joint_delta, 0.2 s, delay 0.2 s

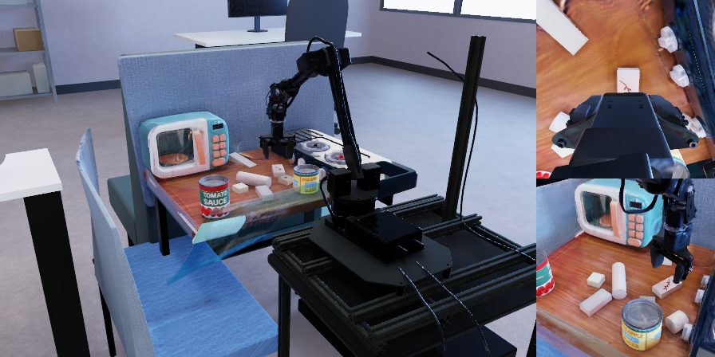R joints -8 28 1 2 60 14, 378 -49 55, 1 0 -100, -39 -92 -1, 50. Camera -681 590 503, 80 -46 -39, -50 -87 0

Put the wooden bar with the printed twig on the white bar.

R496518512501472496500
